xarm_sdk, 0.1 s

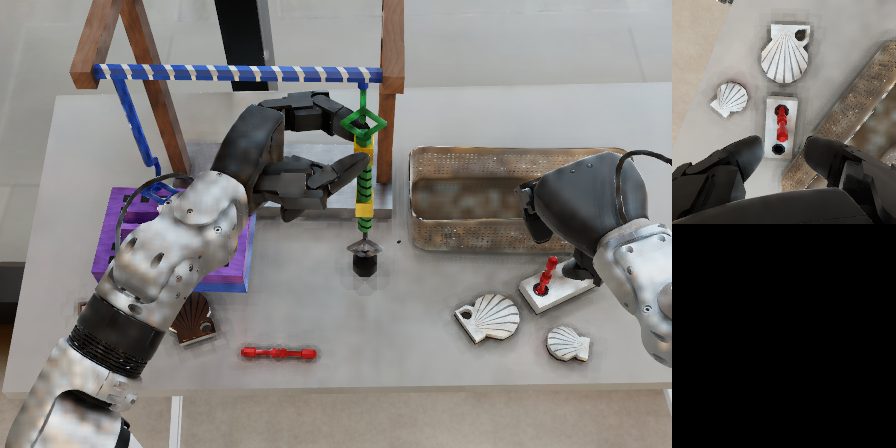R 380 -175 91, 3 0 -100, 83 56 2, 28, tips -20 81 124, -19 117 116, -53 60 56. L 392 14 216, 4 -100 -2, 100 3 3, 16, tips 1 71 126, 1 94 129, 42 40 58. Camera -3 -1 702, 55 5 -83, 6 -100 -2
right.set_servo_cartesian([379.9, -174.6, 91.5, 178.7, 0.9, 124.0])
right.set_gripper_position(252)
right.move_thumb(-20.2, 81.4, 123.6)
right.move_index(-18.9, 117.3, 116.0)
right.move_middle(-53.3, 59.9, 56.4)
left.set_servo_cartesian([391.8, 13.6, 216.3, 119.3, 87.9, 31.3])
left.set_gripper_position(141)
left.move_thumb(1.3, 71.2, 125.8)
left.move_index(0.7, 94.0, 129.3)
left.move_middle(42.3, 40.4, 58.4)

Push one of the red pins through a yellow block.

right.set_servo_cartesian([378.8, -175.4, 80.0, 179.2, 0.7, 124.1])
right.set_gripper_position(225)
right.move_thumb(-20.4, 80.8, 123.8)
right.move_index(-19.0, 117.6, 116.1)
left.set_servo_cartesian([391.7, 13.6, 216.2, 119.6, 88.1, 31.6])
left.set_gripper_position(0)
left.move_thumb(1.3, 71.4, 125.7)
left.move_index(0.7, 94.2, 129.4)
